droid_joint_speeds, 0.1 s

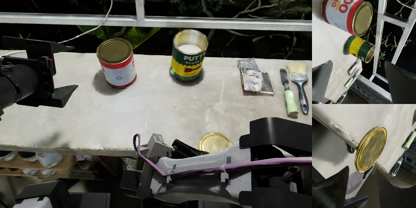R joints 79 97 38 -54 45 32, 130 -129 31, 64 -40 -65, 54 -37 76, 43. L joints 9 47 47 -36 14 -81, 278 200 241, 82 -11 -57, 56 -7 82, 87. Camera -9 -7 586, 50 2 -87, 2 -100 -1

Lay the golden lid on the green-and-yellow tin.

[-0.01, -0.01, -0.08, 0.13, 0.03, -0.08, 0.51, 0.00, 0.00, 0.00, 0.00, 0.00, 0.00, 0.00]
